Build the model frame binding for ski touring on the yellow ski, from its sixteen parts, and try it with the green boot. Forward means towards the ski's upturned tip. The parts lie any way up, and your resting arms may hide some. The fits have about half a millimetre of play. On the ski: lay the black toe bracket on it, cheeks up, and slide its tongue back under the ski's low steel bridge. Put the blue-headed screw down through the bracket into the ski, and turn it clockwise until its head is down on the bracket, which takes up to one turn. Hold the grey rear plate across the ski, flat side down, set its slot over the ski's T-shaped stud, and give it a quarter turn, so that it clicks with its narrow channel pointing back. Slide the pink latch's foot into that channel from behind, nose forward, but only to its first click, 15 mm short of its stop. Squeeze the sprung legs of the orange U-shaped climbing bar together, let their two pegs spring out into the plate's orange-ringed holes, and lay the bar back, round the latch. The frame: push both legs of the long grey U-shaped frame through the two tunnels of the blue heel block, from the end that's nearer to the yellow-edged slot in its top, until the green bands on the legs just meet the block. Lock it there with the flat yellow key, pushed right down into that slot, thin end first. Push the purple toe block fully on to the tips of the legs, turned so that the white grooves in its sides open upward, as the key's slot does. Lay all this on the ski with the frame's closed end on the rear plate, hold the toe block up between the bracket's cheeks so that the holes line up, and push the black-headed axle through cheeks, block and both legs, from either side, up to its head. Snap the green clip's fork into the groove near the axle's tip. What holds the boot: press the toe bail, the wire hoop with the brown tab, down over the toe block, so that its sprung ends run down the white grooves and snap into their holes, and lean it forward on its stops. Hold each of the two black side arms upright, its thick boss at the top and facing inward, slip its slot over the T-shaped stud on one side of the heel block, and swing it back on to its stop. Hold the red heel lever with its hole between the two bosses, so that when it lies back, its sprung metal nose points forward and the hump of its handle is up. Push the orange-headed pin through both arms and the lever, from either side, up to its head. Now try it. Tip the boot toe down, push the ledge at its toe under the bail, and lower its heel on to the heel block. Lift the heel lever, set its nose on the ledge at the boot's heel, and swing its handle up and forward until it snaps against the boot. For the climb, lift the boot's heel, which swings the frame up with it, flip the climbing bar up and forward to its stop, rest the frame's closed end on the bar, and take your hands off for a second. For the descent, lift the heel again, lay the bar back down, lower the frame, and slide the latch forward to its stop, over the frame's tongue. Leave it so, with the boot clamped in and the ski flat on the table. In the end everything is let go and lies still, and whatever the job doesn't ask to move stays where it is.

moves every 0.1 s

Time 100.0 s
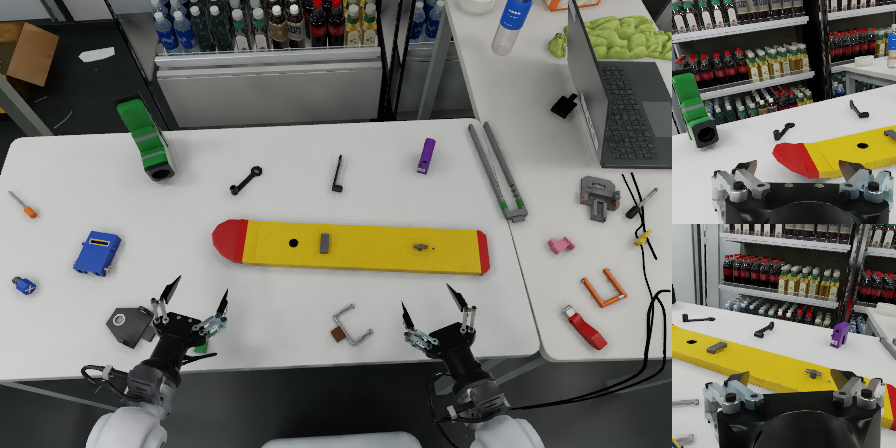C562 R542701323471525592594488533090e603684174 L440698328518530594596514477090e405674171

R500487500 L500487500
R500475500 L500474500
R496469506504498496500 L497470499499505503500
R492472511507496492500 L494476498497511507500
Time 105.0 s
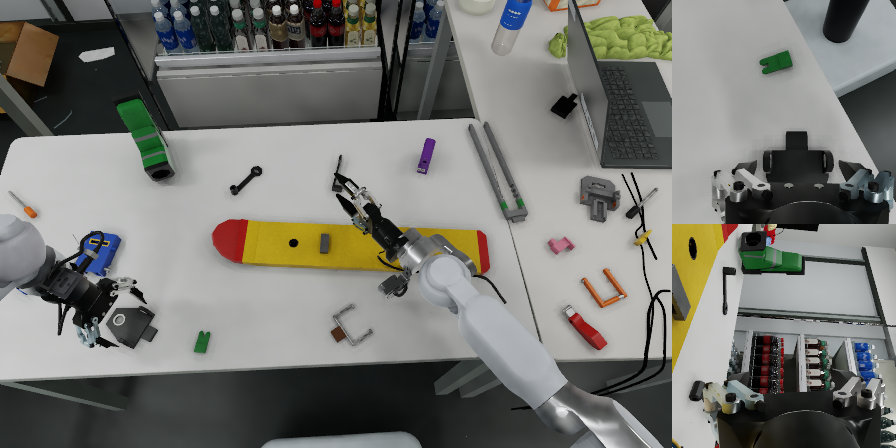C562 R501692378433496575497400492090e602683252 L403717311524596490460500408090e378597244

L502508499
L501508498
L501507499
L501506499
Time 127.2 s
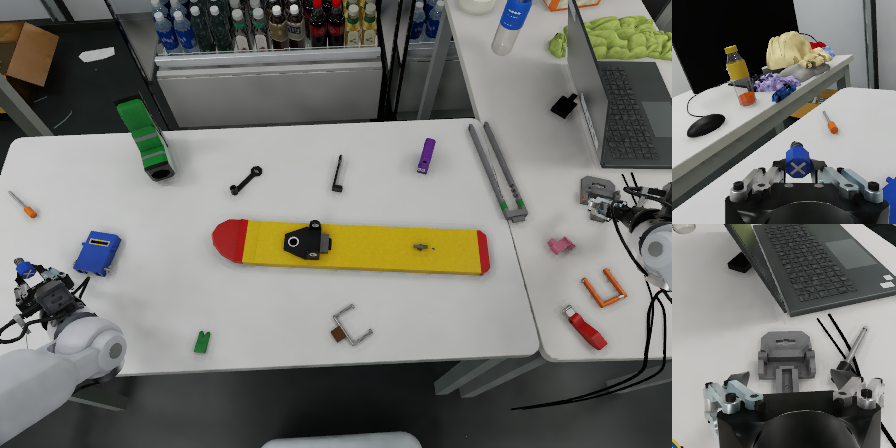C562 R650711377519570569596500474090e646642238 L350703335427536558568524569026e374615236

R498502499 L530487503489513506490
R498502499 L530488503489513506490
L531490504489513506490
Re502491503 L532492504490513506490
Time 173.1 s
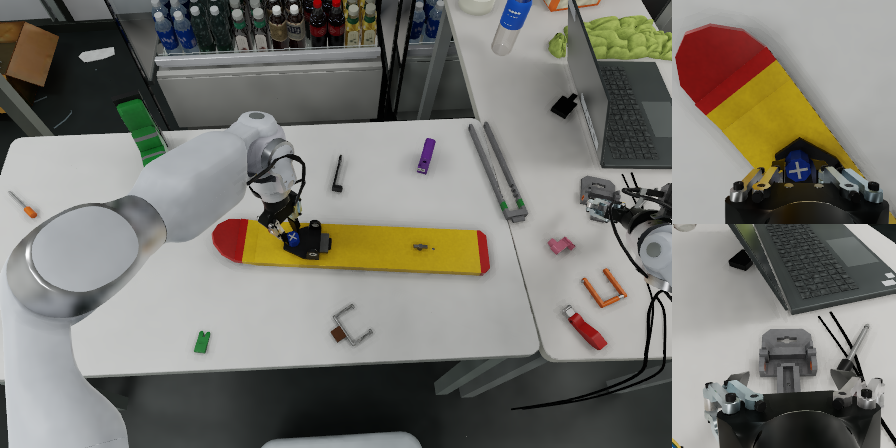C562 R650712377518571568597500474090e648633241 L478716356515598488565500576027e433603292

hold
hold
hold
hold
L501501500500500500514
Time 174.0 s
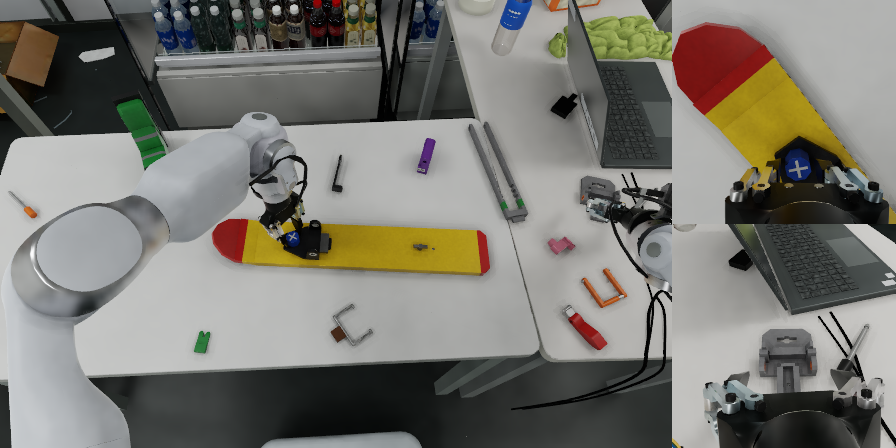C562 R650712377518571568597500474090e648633241 L479716356514598487566500575037e433603292

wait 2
L499498501500495500500
L499498501500491500500
L499498500500488500500
L500497499500485500500
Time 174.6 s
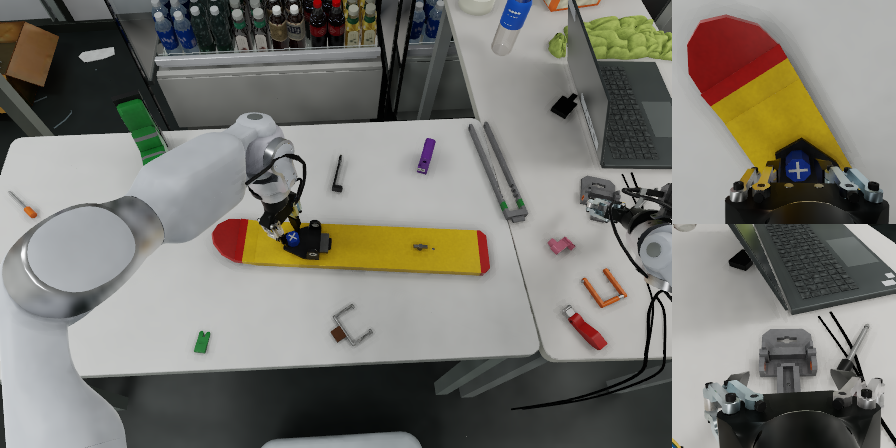C562 R650712377518571568597500474090e648633241 L478715356516598490553500585037e432602292

L500497499500483500500
L501498500500483500500
L501499499500484500500
L502499499500484499500
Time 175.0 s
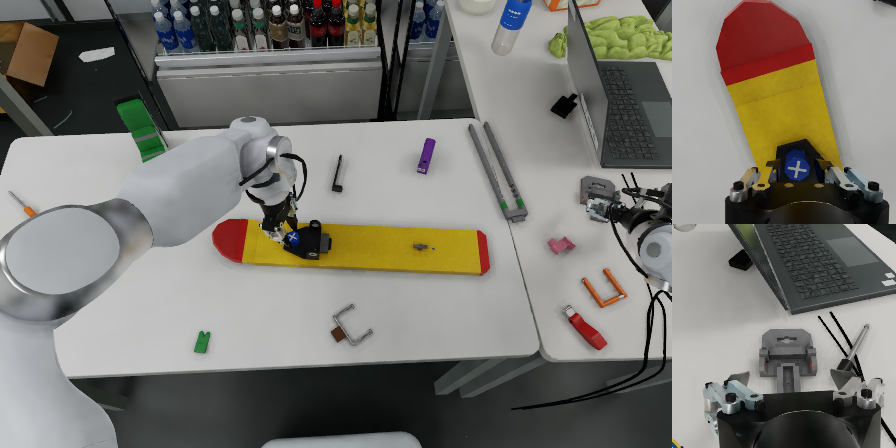C562 R650712377518571568597500474090e648633241 L478715356518598494530500595037e429601291

L501500499500483499500
L501501499500483500500
L502501498500484500500
L503501499500484500500
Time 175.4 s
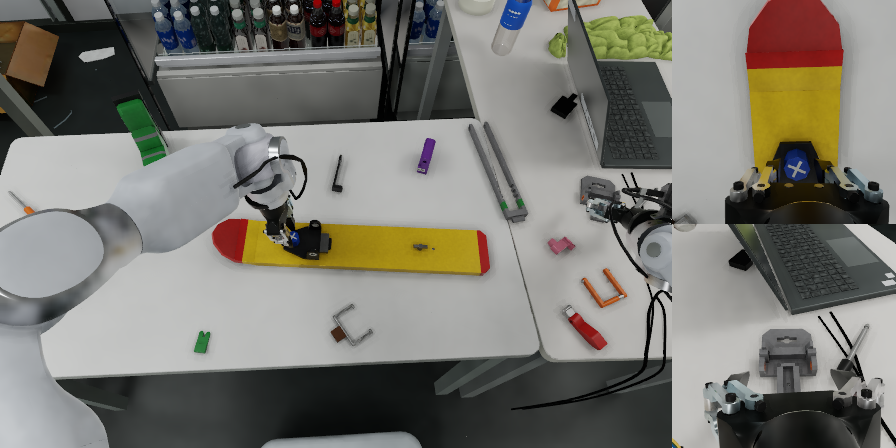C562 R650712377518571568597500474090e648633241 L479715357519598499504500600037e426601290

L502501499500487500500
L502502499500490499500
L501502498500495499500
L500502498
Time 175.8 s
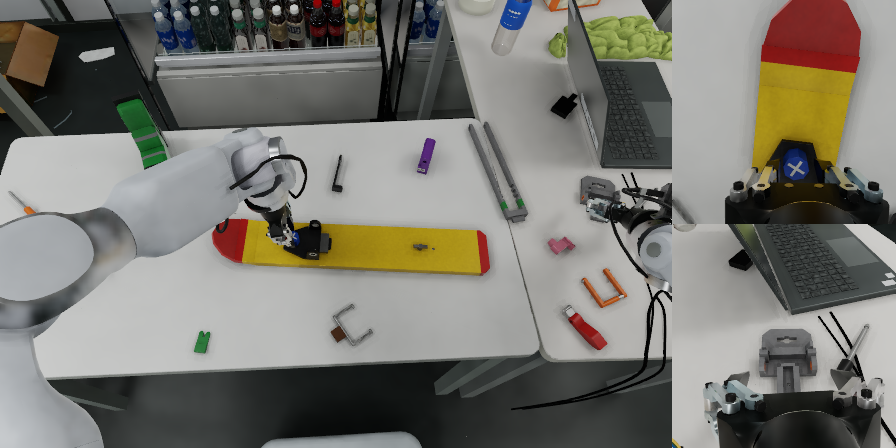C562 R650712377518571568597500474090e648633241 L479716357519598502493499600037e424602289

L501501498
hold
hold
hold
hold
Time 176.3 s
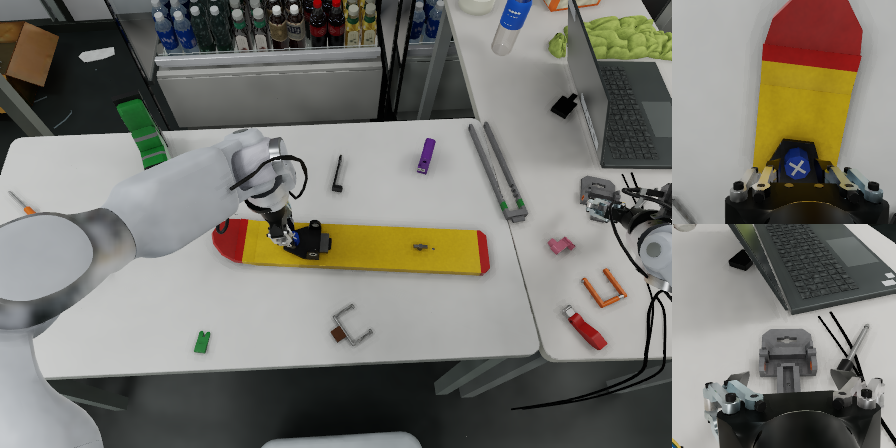C562 R650712377518571568597500474090e648633241 L479716357519598502493499600037e424602289

L500500500500500500474
L500500501500500500474
L500500501500500500482
L500500501500500500485
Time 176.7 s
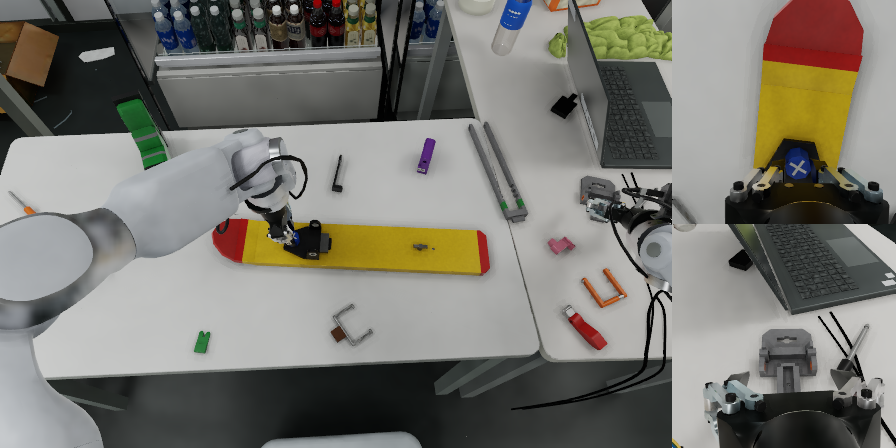C562 R650712377518571568597500474090e648633241 L479716356519598502493500600027e424602289

L500500501500500500485
L500500501500500500485
L500500501500504500490
L500500501500508500490
L500500501501513500490
L500500501501516500490
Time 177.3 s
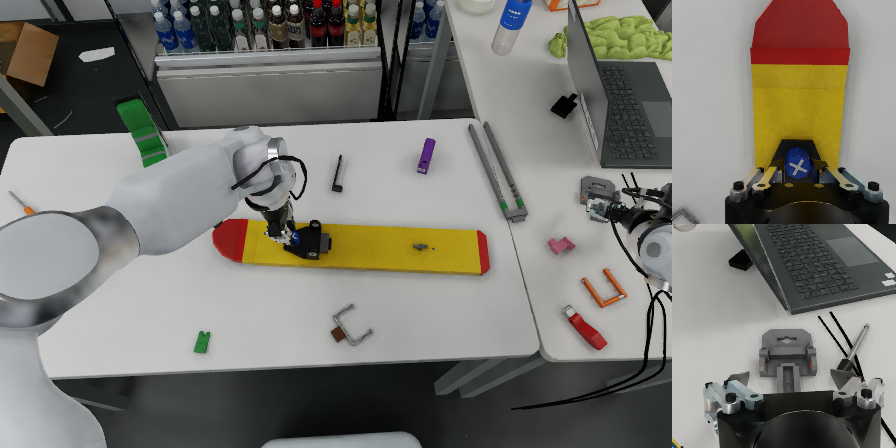C562 R650712377518571568597500474090e648633241 L479716356520598499507500600028e425602289

L499500501500517501490
L499500501500517501490
L499500501501517500490
L499500501501516500490
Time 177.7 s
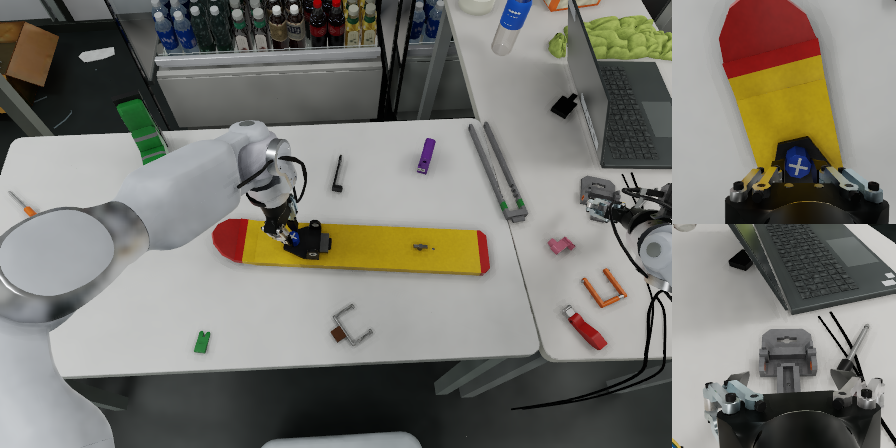C562 R650712377518571568597500474090e648633241 L479716356519598494532499595028e428602291

L499500502500513501490
L499500502500510501490
L499500502500505500490
L499500502
